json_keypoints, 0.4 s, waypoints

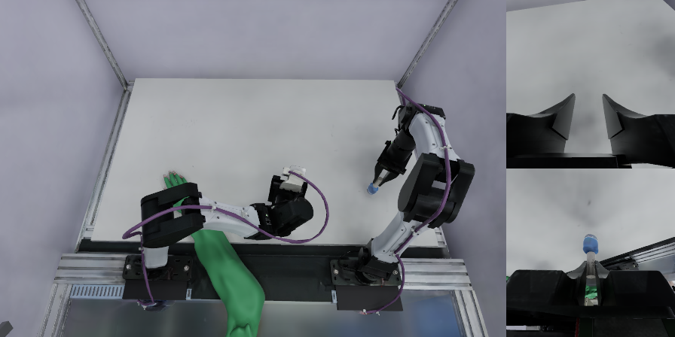R 259 -360 110, -9 5 -99, -57 -82 1, 15. L 241 -80 105, 95 -19 -25, -21 -98 -3, 49. Camera -176 12 933, 49 2 -87, 2 -100 -1
{"right": {"points": [270.0, -366.6, 229.2, 268.9, -345.8, 109.7, 248.7, -374.9, 110.1]}, "left": {"points": [127.2, -57.0, 135.0, 233.8, -113.9, 103.6, 248.2, -46.1, 105.8]}}

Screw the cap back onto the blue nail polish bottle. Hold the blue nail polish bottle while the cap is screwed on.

{"right": {"points": [226.4, -426.6, 235.1, 216.5, -413.6, 115.8, 211.1, -432.8, 115.8]}, "left": {"points": [125.3, -51.6, 133.4, 232.0, -108.3, 101.3, 246.1, -39.7, 103.4]}}
